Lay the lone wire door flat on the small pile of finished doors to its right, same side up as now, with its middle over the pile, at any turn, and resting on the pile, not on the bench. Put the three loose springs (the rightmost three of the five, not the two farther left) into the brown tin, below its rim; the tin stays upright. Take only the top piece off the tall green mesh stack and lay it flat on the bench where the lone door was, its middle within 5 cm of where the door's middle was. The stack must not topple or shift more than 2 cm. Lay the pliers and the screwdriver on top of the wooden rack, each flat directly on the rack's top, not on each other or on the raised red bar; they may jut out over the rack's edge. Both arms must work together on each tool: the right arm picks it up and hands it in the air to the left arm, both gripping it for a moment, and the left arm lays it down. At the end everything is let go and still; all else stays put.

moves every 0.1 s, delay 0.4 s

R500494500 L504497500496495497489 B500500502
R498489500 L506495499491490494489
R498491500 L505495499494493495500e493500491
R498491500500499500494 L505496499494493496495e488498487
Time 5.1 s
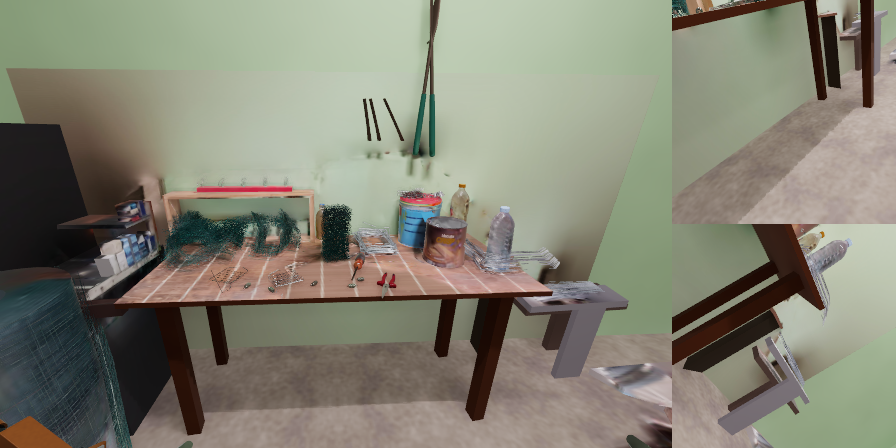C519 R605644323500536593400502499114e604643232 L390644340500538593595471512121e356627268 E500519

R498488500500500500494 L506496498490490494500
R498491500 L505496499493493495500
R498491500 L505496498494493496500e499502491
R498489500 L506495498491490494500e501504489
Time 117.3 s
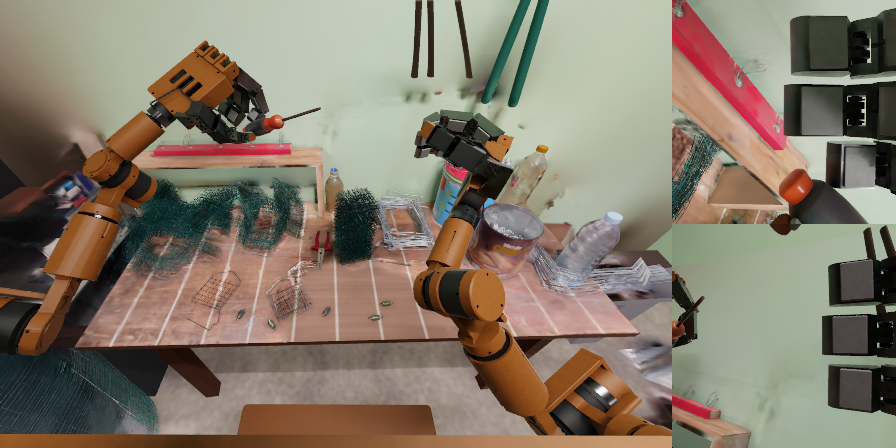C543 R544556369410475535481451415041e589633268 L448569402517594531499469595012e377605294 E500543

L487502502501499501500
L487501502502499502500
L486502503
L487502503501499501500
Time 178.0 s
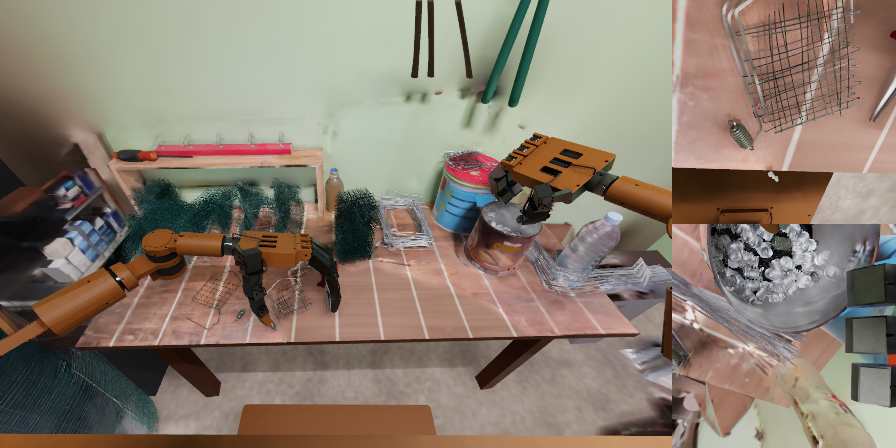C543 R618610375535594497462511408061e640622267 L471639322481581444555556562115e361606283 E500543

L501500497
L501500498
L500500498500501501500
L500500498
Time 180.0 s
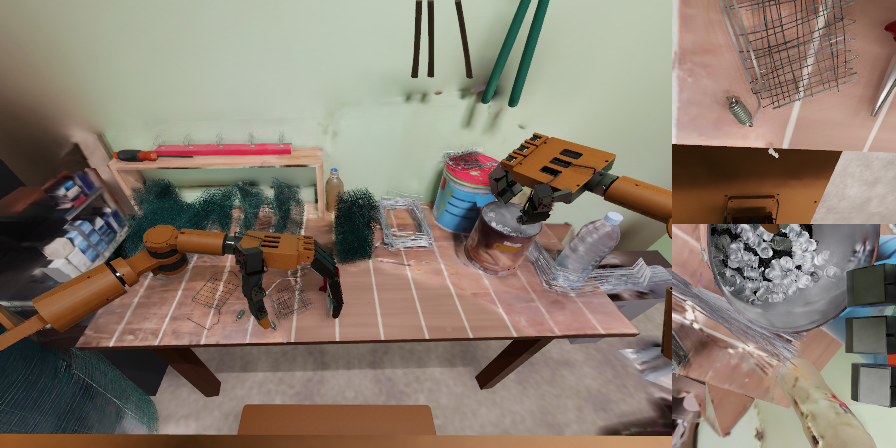C543 R618610375535594497462511408061e640622267 L472636319478578441556559557115e362604285 E500543

L501495508497498500500
L501498507
L501498506499499500500
L501498505
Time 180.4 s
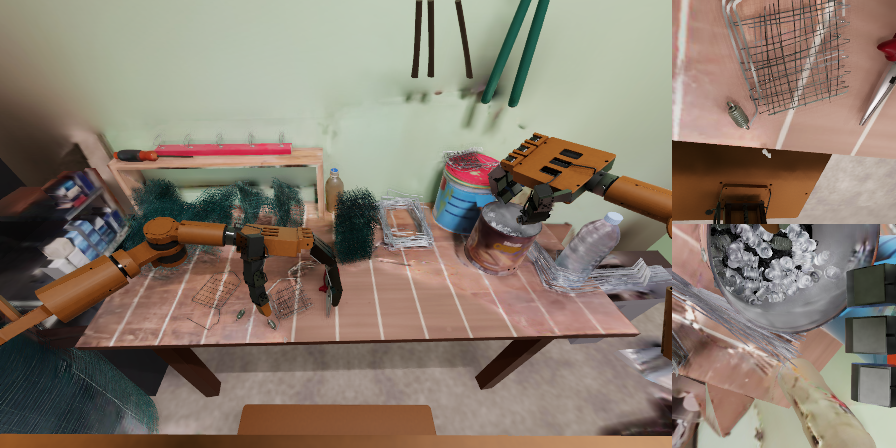C543 R618610375535594497462511408061e640622267 L472633324480574435553564556115e363602287 E500543

L501498505499499500500
L501499504499498500500
L501499504
L500499504499499500500
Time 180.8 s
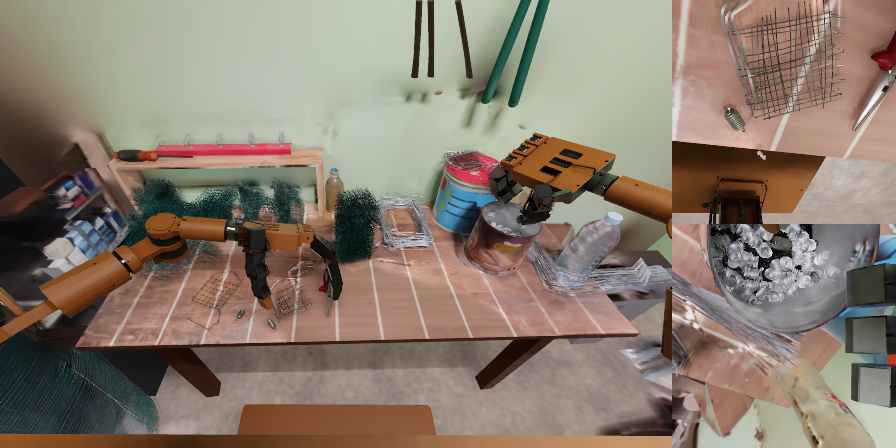C543 R618610375535594497462511408061e640622267 L472632326481572433552565555115e364601289 E500543

L500499503
L501499503
L500499503499499500500
L500498503
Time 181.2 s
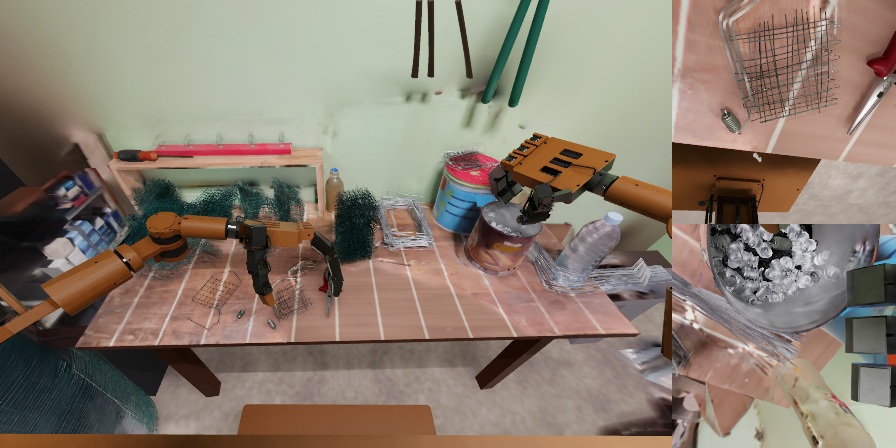C543 R618610375535594497462511408061e640622267 L472632328483571432551566555115e365601289 E500543

L501499502
L500499502
L500499503499499500500
L501499503
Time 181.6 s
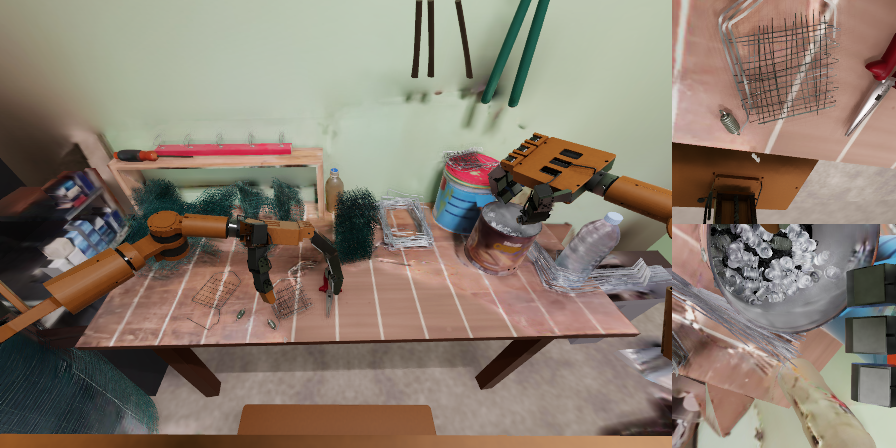C543 R618610375535594497462511408061e640622267 L472631329483570431550567555115e365601290 E500543

L501499503
L500498503
L500499502499500500500
L501499502
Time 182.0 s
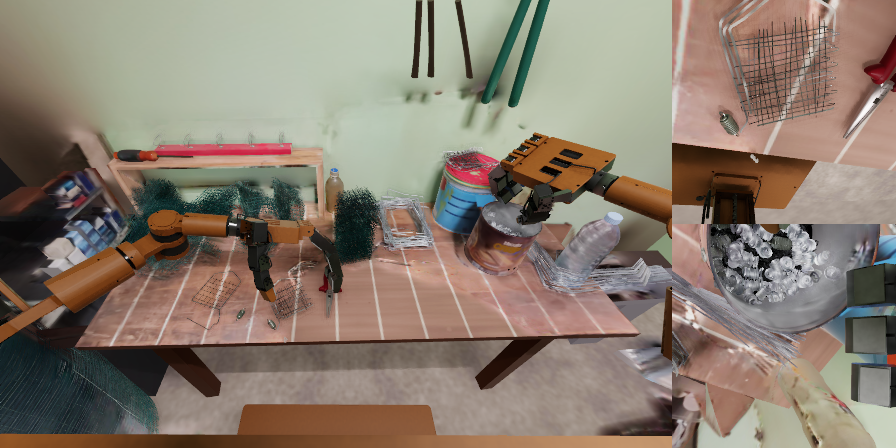C543 R618610375535594497462511408061e640622267 L472631330483569430550567555115e366600290 E500543

hold
hold
hold
hold
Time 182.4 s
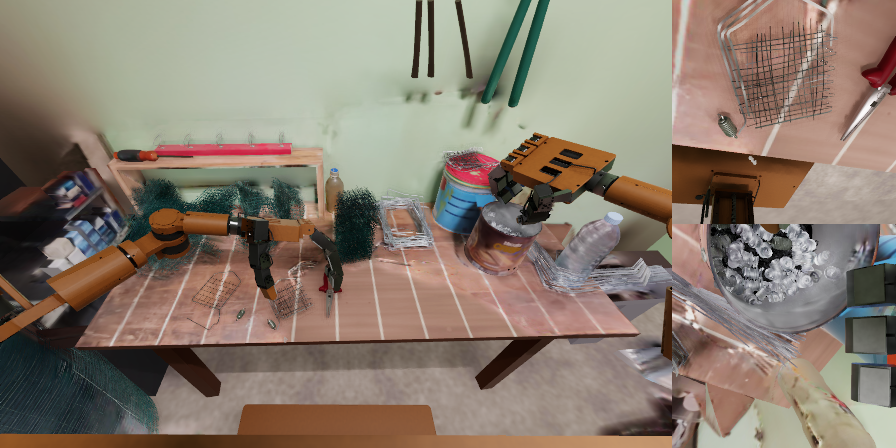C543 R618610375535594497462511408061e640622267 L473631331484569429549568554115e366600291 E500543

L500504503
L499510506500501500500
L499510505500502500500
L500509503500503500500
L499505496
L498502488500502500500
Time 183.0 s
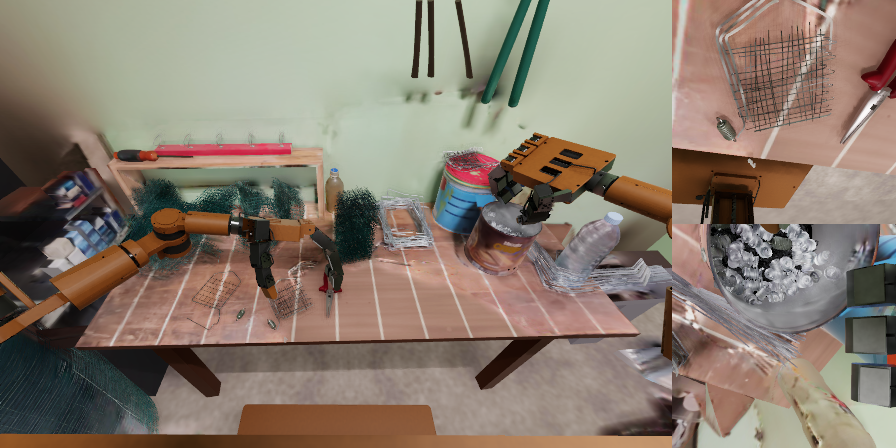C543 R618610375535594497462511408061e640622267 L473632332483568429550568554115e368600291 E500543

L498501491
L499500491500502500500
L499500487500504500500
L499500489500503500500
